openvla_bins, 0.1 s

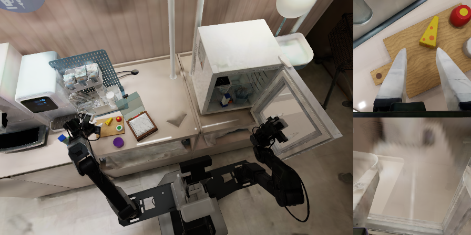R 547 31 894, 91 -36 22, 42 81 -40, 98. L -482 39 1125, 14 -34 93, 97 24 -5, 37. Camera 1136, 0 -43 -90

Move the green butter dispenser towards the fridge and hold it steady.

128 128 128 128 128 128 255 121 138 122 133 117 110 126
